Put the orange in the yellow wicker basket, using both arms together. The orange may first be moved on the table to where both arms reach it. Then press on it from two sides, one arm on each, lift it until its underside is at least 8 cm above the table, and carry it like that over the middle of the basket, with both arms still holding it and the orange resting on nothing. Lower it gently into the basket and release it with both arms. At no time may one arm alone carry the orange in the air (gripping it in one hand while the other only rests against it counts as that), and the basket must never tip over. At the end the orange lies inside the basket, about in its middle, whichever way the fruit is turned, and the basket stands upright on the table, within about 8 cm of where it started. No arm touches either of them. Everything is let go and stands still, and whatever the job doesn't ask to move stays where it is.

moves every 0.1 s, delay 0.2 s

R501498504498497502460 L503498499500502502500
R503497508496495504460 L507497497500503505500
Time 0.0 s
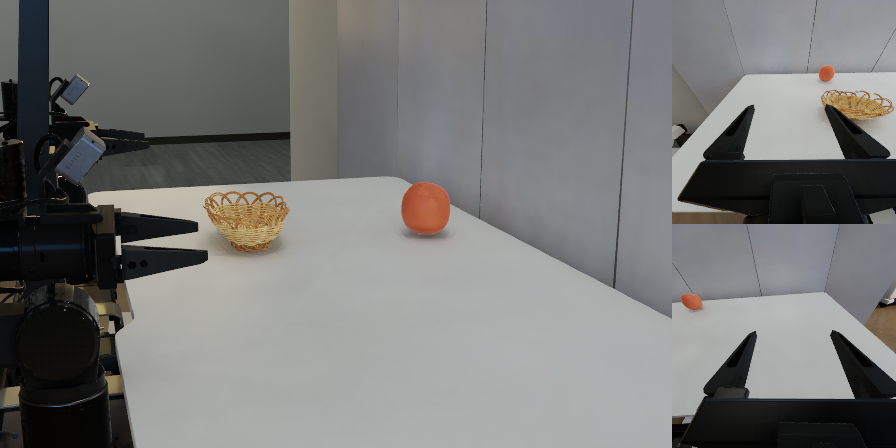C514 R469555464597500523523503403097 L423555625595501530530501405097

R506493516494490506460 L514494494500506510500
R508491521492488508472 L519492494501507513500
R511490529489483511484 L528491494501510516500
R514489532488482512494 L535492494500511519500
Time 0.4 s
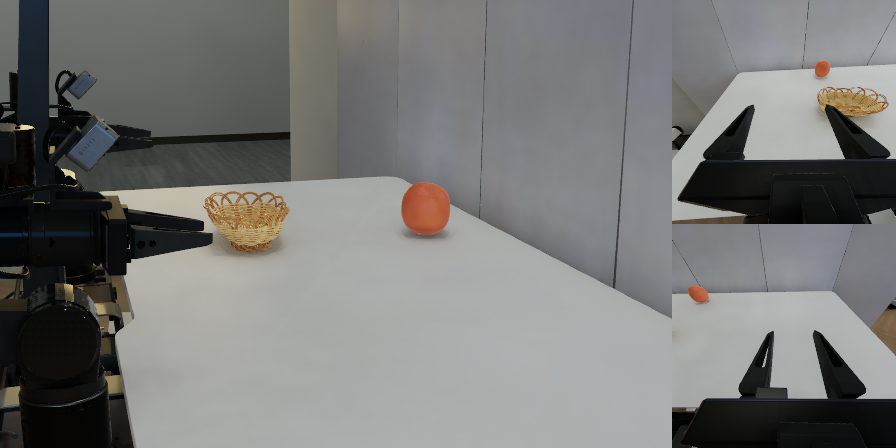C514 R470553468594507533533499406047 L426554623597508524523504403097

R518490539487479512500 L544494491500514521500
R520491542486478512500 L549496490500515522500
R521494549486475513500 L555500491500516522500
R525495548486477513500 L559502492500516521500
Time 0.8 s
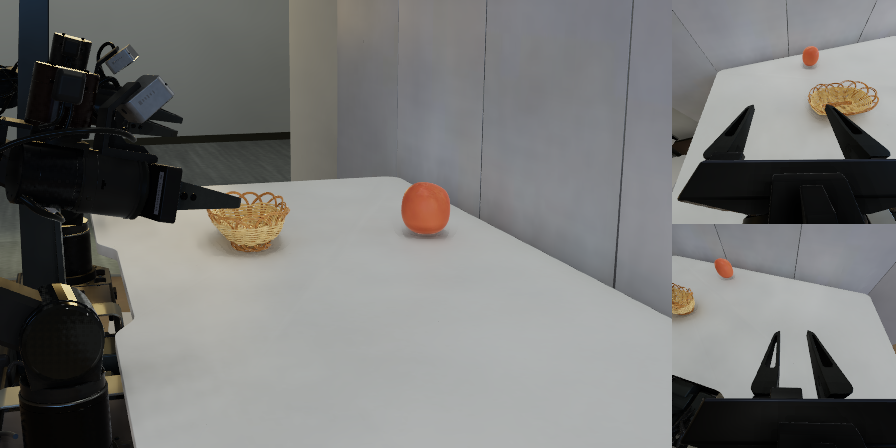C514 R475548482580526554557490419036 L439549620595528509507510401097

R527500551486477512500 L563508493499515520500
R528501554487477511500 L566511493500515519500
R528505556488477510500 L568515492500515517500
R528507557490478509500 L568516492500515516500
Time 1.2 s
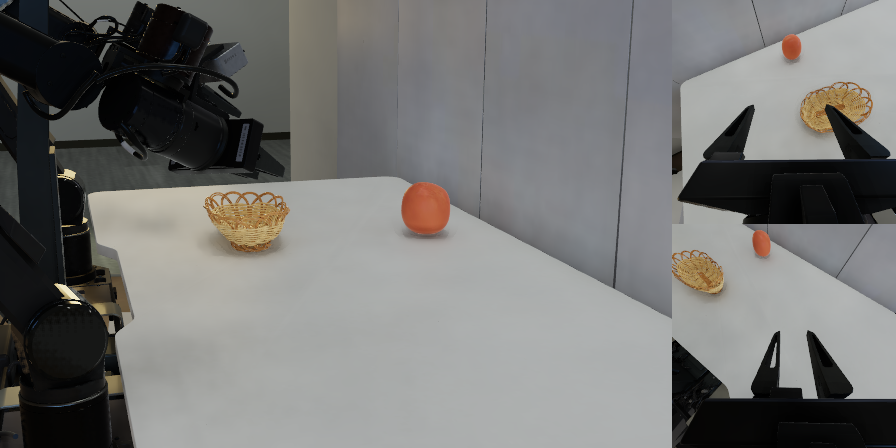C514 R484546501555547570582487444036 L461547617586549490483510402097

R528510557491479508500 L567520491500515514500
R528512557492479507500 L567521491499514512500
R527515558493480505500 L566524490499513511500
R527517558494481505500 L566525490500513509500
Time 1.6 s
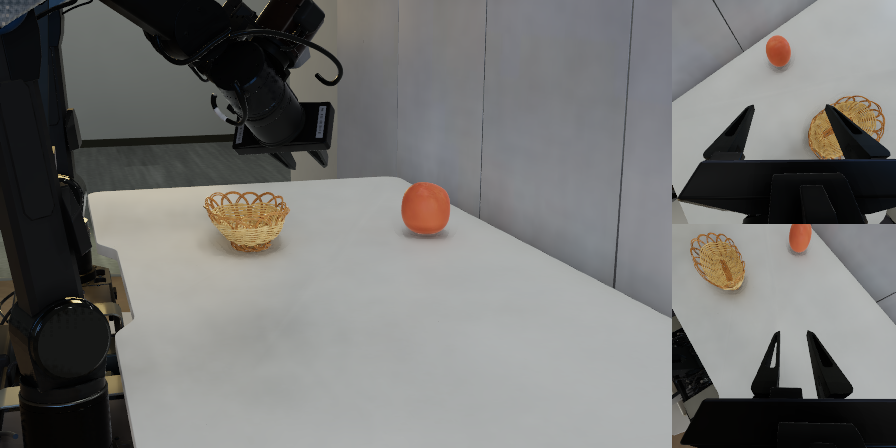C514 R493547523527560575596490474036 L486550615574562474462506408097

R523518555495482504500 L561527489500513507500
R522519552497483503500 L557528490499511506500
R517518544498486502500 L547526491499509505500
R515517536499489502500 L539524492499508503500
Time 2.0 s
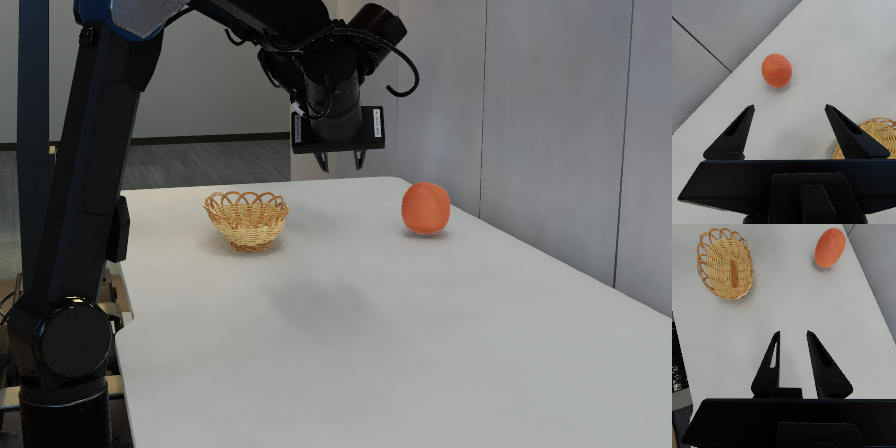C514 R502552545504566575600493501036 L509556612563568462446503416097

R510513526499492501500 L527520493500506503500
R508510519499494500500 L520516494500504502500
R503505510500497500500 L510509495
R501503504 L504504497
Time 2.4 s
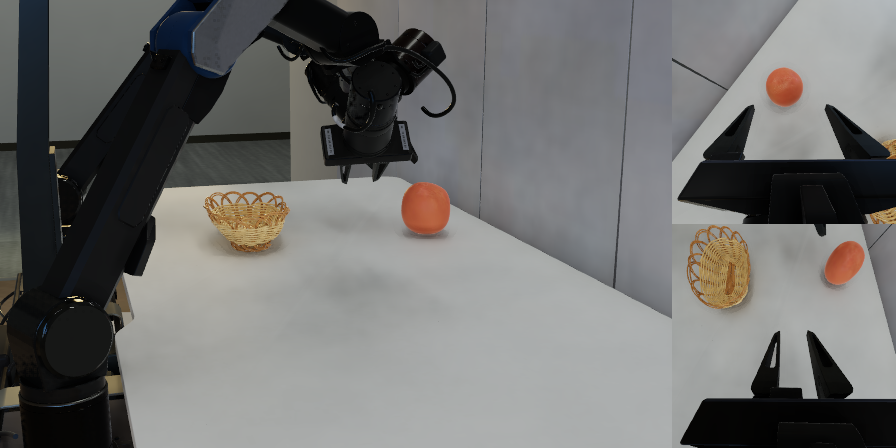C514 R507558557492567574599495515036 L522563610556570456438500421097

R500502500 L500501498
L500499498
L500499498
L500499498
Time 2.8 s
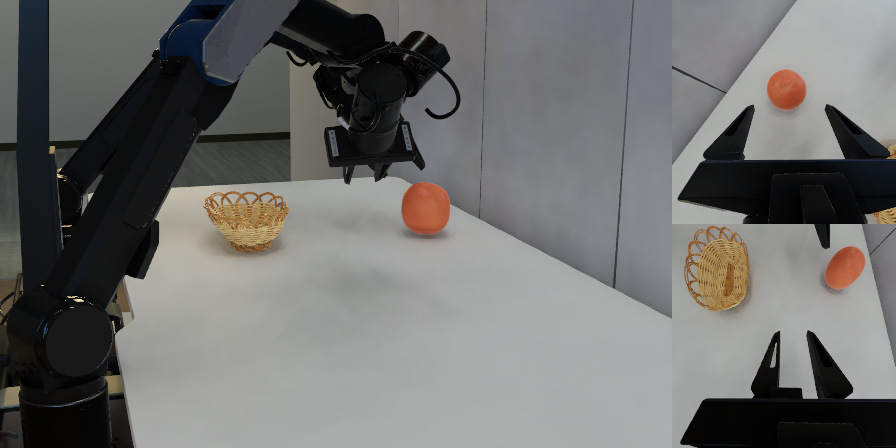C514 R508558559491567574598495517036 L524565610555570456438500422097

L500498498
L500498498
L499498498
L499498498
L499499498
L500499498
L500499498
L505500495
L511501491
L515512488
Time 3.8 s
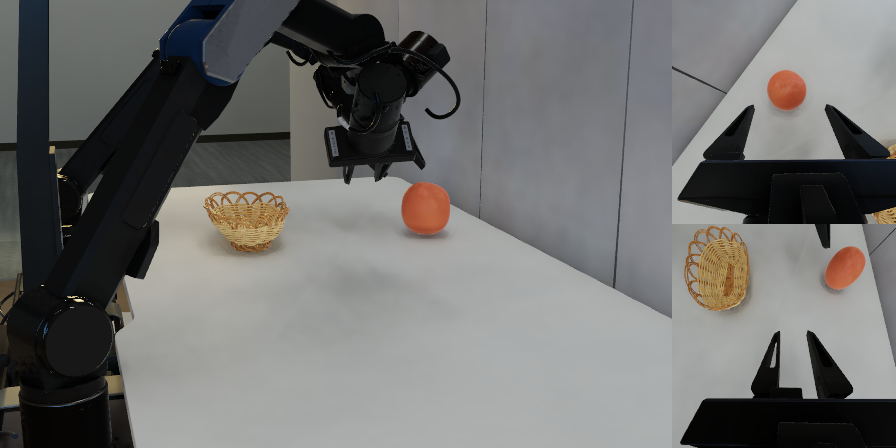C514 R508558559491567574598495517036 L524564610556570456438500422097

L515524488500499501500
L513531489
L511532488
L509530489
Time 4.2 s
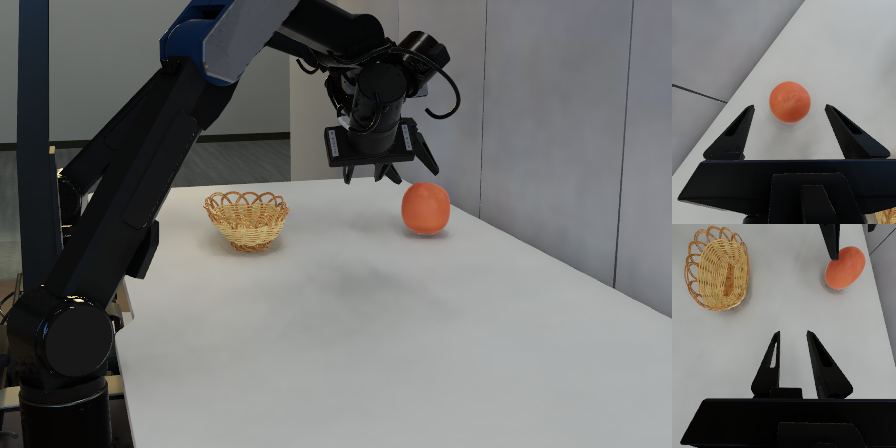C514 R508558559491567574598495517036 L530567606557569456438501422097

L508527490
L506520492
L504515493
L502508495
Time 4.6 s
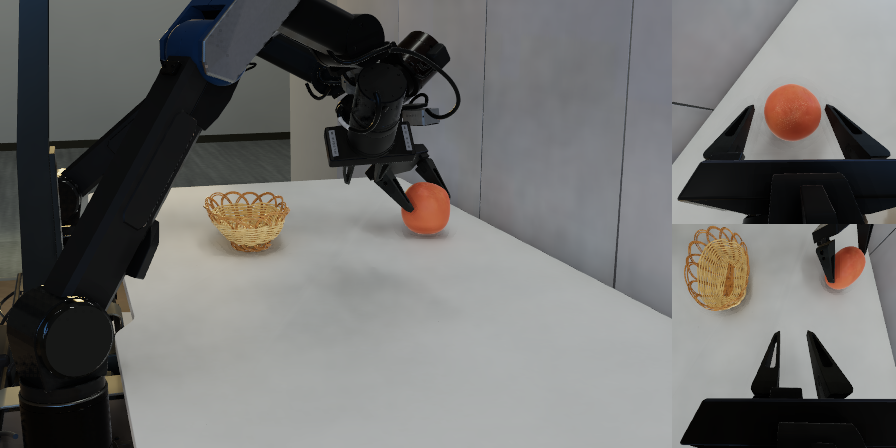C514 R508558559491567574598495517036 L534577603557569456438501422097

L501504497
L500501498
L500501498
hold
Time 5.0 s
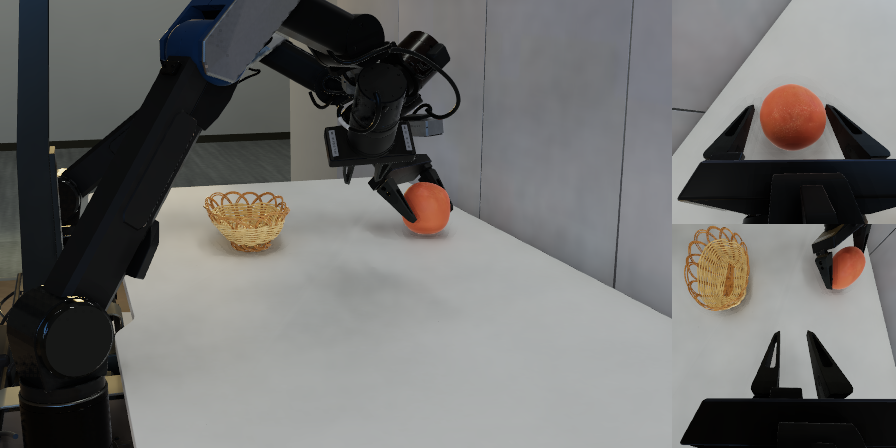C514 R508558559491567574598495517036 L535580602556570456438500422097

L500500498
hold
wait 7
L498501499500500500467
L497501498500501500467
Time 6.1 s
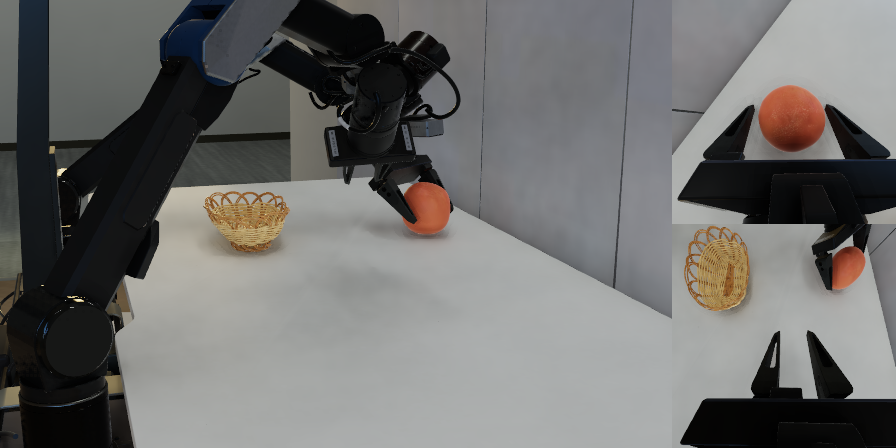C514 R508558559491567574598495517036 L535580602556570456438500422097

L494502498500501500480
L493501497500502499494
L486501494500505500495
L481503491499509501495
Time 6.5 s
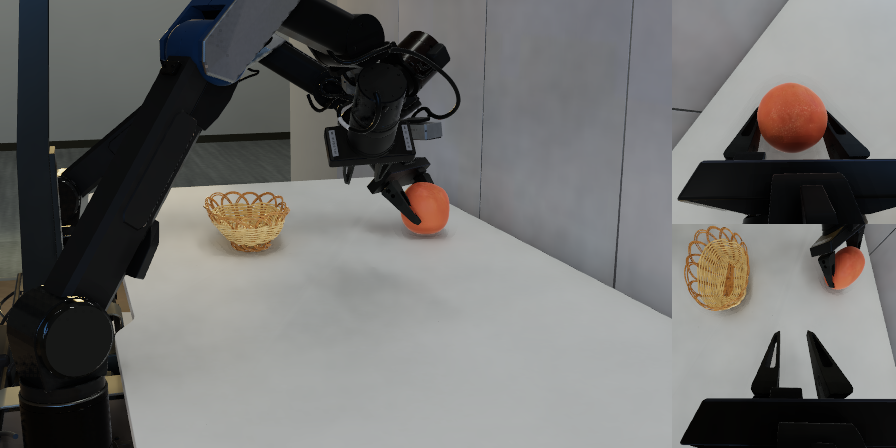C514 R508558559491567574598495517036 L534581602557570456438501422069

L474503488499514501506
L471501487500518501500
L467502488500522503500
L466502488499524503500
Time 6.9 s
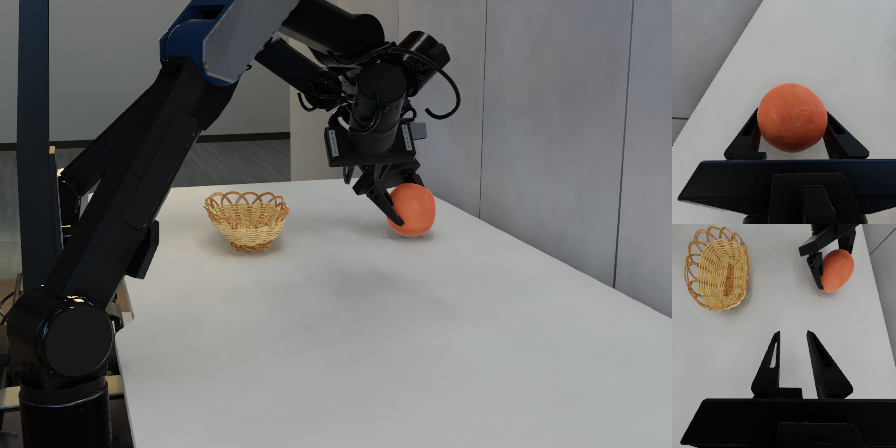C514 R508558559491567574598495517036 L527581598551569448427503432069

L467502489499523503500
L467503489500523502500
L468502489500520503500
L469501489499516503500
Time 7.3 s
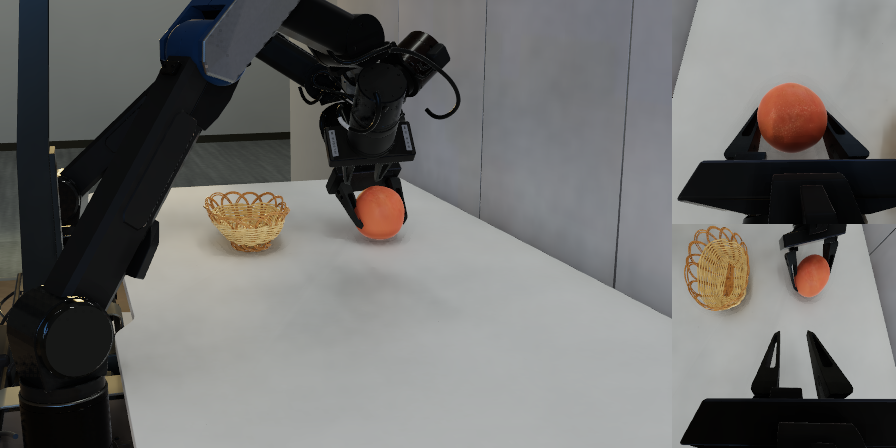C514 R508558559491567574598495517036 L514581592530570435408503461069

L477499491499510502500
L482497492499505502500
L489498495
L494499497
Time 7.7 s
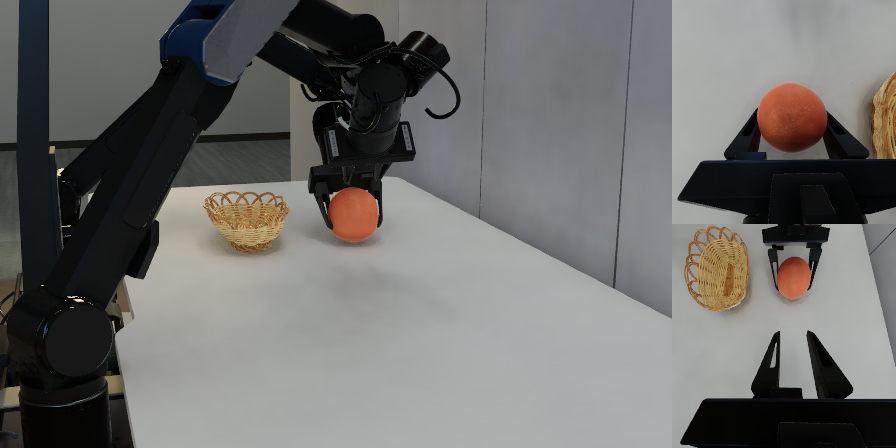C514 R508558559491567574598495517036 L505581589516570430402502479069

L497499498
L498499499
L498499499
L498499499
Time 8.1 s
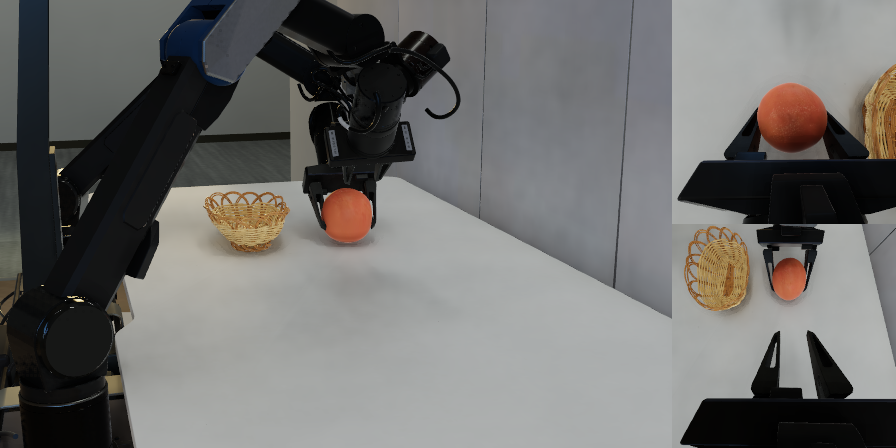C514 R508558559491567574598495517036 L503581588515570430402501480069

L498499499
L499499499
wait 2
L498499499
L498499499
hold
R500501502 L499498501500501500529
R499502504 L498497503500501500529
R498505512 L498494511500500500518
R496508520 L498490519
